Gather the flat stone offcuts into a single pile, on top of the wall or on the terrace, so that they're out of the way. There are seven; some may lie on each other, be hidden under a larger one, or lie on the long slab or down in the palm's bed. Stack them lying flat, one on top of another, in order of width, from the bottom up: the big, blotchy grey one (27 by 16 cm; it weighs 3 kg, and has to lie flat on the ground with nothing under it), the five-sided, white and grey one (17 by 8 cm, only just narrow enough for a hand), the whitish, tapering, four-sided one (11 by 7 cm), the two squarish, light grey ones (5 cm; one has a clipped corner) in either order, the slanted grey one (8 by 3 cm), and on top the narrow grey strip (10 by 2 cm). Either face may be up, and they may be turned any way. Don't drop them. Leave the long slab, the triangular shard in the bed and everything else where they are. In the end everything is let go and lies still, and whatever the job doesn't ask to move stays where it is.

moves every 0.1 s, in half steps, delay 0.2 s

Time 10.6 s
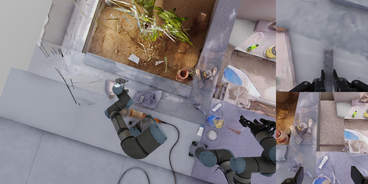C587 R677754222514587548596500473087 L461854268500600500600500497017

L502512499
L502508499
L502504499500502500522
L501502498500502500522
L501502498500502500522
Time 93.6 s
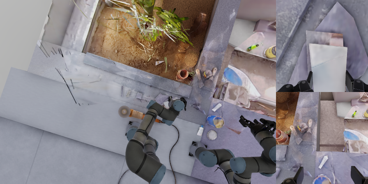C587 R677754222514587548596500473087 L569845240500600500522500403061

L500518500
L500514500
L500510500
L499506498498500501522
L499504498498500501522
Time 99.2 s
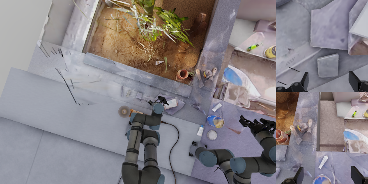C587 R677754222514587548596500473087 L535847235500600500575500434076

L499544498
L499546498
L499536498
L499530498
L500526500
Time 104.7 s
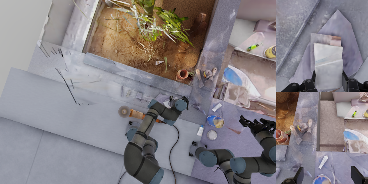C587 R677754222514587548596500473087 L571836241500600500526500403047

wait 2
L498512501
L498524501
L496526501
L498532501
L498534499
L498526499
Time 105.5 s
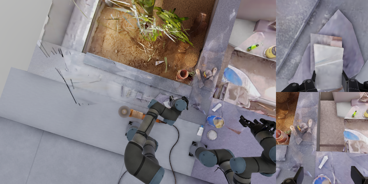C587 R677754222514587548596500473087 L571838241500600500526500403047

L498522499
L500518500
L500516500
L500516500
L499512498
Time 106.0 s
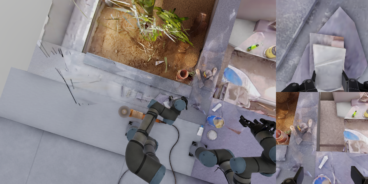C587 R677754222514587548596500473087 L571841241500600500526500403047

L499508498
L499506498500500500522
L499504498500500500522
L500502500500500500522
L500502500500500500522
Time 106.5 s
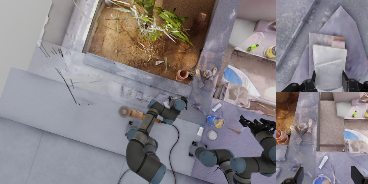C587 R677754222514587548596500473087 L571843241500600500526500403047

L500500500500500500521
L500500500500500500505
hold
hold
hold
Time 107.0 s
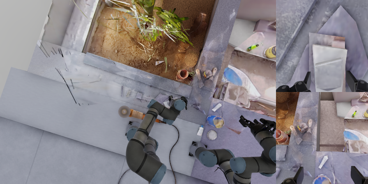C587 R677754222514587548596500473087 L570843241500600500526500403069

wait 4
L500488500
L500476500
L500472500
L500464500
L500458500
L500454500
L500458500
L500468500
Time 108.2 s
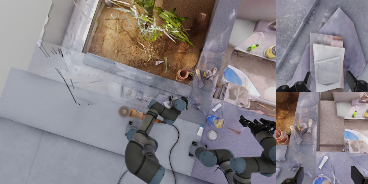C587 R677754222514587548596500473087 L570838241500600500526500403069

L501480502
L501488502
L501494502
L501496502
hold
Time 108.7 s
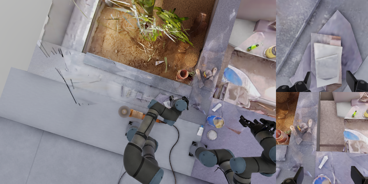C587 R677754222514587548596500473087 L570834241500600500526500403069

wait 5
L491502506500498500500
L467506523500486500500
L428512548500470500500
L383520572500452500500
L338526591500432500500
L298532597500418500500
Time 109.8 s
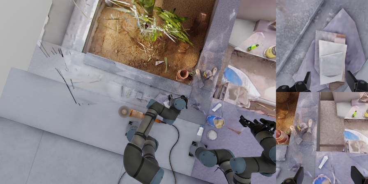C587 R677754222514587548596500473087 L565835245500600500533500406069

L267538591500406500500
L251540574500400500500
L306532549500422500500
L309532530500422500500
L318532515500424500500
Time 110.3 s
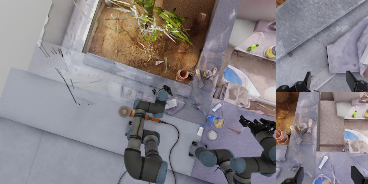C587 R677754222514587548596500473087 L533840259500600500571500430069

L323530503500426500500
L341528494500432500500
L377522489500446500500
L419516490500464500500
L452510492500480500500
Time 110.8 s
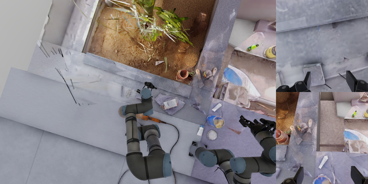C587 R677754222514587548596500473087 L508844261500600500592500460069

L476506496500490500500
L489504497
L496502499
hold
hold
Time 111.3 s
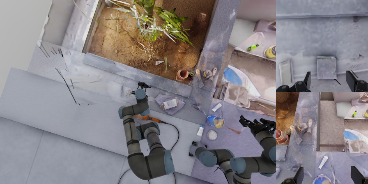C587 R677754222514587548596500473087 L502845260500600500595500468069

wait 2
L500512500500498500500
L500524500
L500534500500494500500
L498542501
L498546501
L498542501
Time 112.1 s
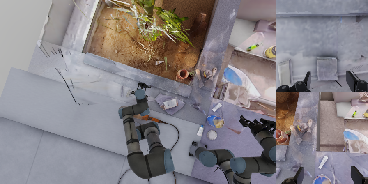C587 R677754222514587548596500473087 L502847260500600500595500469069

L500542500
L500542500
L500536500
L500532500
L500522500
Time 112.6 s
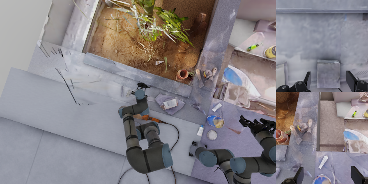C587 R677754222514587548596500473087 L501854260500600500596500471069

L500514500
L500508500498500501460
L500504500498500501460
L500502500500500500460
hold
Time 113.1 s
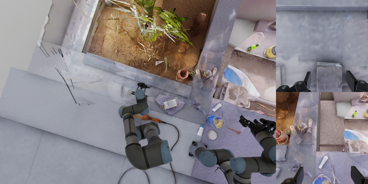C587 R677754222514587548596500473087 L501857260500600500596500471069

L500498500500500500460
L500498500500500500460
L502498499500500500460
L502498499500500500460
hold
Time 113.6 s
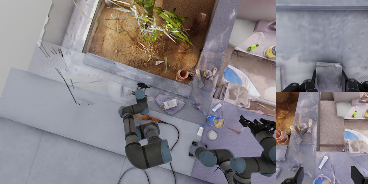C587 R677754222514587548596500473087 L501857260500600500596500471046

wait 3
L500488500
L498478501
L498472501
L500464500
L500460500
L500456500
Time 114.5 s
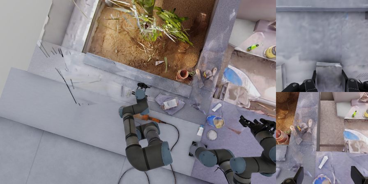C587 R677754222514587548596500473087 L502855260500600500596500471046

L499452498
L499452498
L499464498
L498476501
L498486501
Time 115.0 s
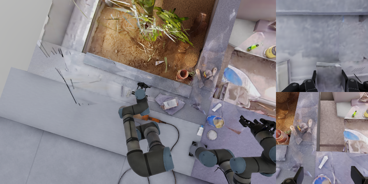C587 R677754222514587548596500473087 L502848260500600500596500471046

L498494501
hold
hold
hold
hold
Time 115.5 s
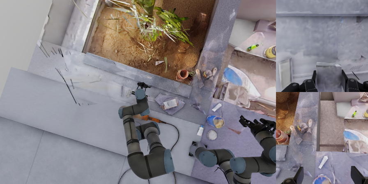C587 R677754222514587548596500473087 L501846260500600500596500471046

L509498502500504500490
L535492505500512500490
L573484510500526500490
L620474510500544500490
L666466504500560500490
L708458490500572500490
L741452471500582500490
L759448446498588501490
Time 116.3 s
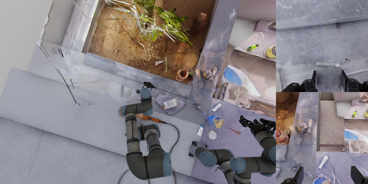C587 R677754222514587548596500473087 L517842261500600500588500453046

L704460448498568501490
L700460428498568501490
L692462414500566500490
L689462400500566500490
L670466399500560500490
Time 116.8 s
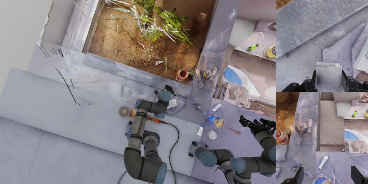C587 R677754222514587548596500473087 L550836254500600500563500422046

L630474414500548500490
L587484438500532500490
L550490462500518500490
L525496479500510500490
L513498488
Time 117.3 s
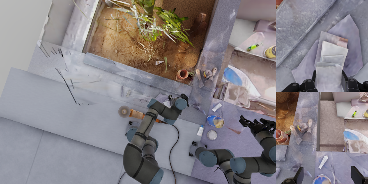C587 R677754222514587548596500473087 L571831242500600500541500409046

L507500494
L503502497
hold
hold
hold
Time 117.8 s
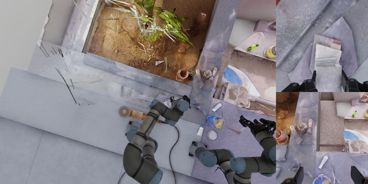C587 R677754222514587548596500473087 L573831241500600500539500408046

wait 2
L500512500
L500524500
L500526500
L499530498
L499532498
L499528498
L499524498
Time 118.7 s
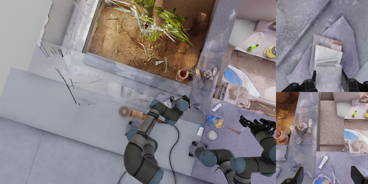C587 R677754222514587548596500473087 L573834241500600500539500408046

L499520498
L499518498
L500512500
L500508500
L500504500500500500522
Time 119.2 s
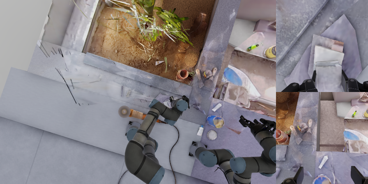C587 R677754222514587548596500473087 L573838241500600500539500408046

L499502498500500500522
L499502498500500500522
L499502498500500500522
L499500498500500500521
L500500500500500500505
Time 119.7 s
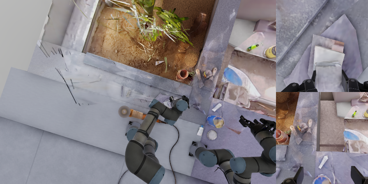C587 R677754222514587548596500473087 L573838241500600500539500408063

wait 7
L500488500
L500476500
L500464500
L500468500
L500464500
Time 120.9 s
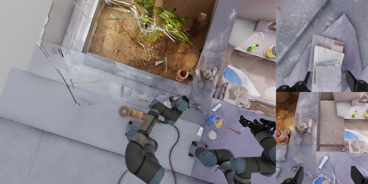C587 R677754222514587548596500473087 L573837241500600500539500408068

L500462500
L500458500
L500454500
L500458500
L500470500
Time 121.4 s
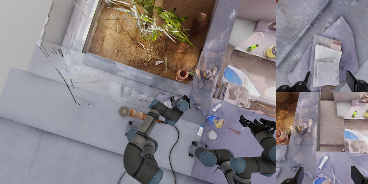C587 R677754222514587548596500473087 L573832241500600500539500408068

L500480500
L500490500
L500494500
hold
hold
